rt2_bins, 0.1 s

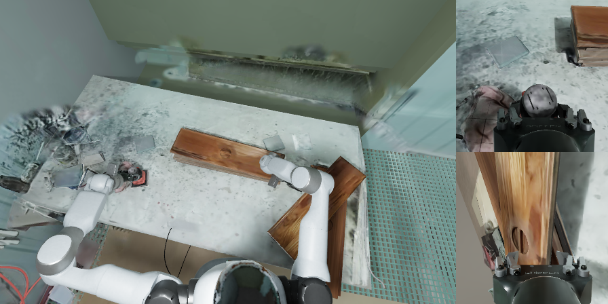R 446 -412 125, -33 -73 -60, 48 42 -77, 68. L 578 523 149, 55 -16 -82, -27 -96 0, 63. Camera 55 40 1355, 47 -2 -88, -3 -100 1

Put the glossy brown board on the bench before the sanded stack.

0 128 128 128 128 128 128 84 128 128 128 128 128 128 200
